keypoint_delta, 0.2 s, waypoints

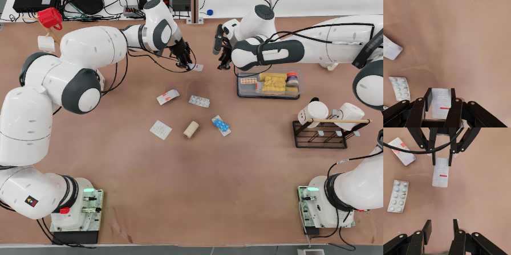R 122 894 662, -30 94 14, 16 -10 98, 40. L -30 942 690, 36 93 -8, 22 0 98, 36. Camera 1038, -2 93 36, 100 2 0

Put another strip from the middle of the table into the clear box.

R470501511484493494484500486 L499489495491502468508502537
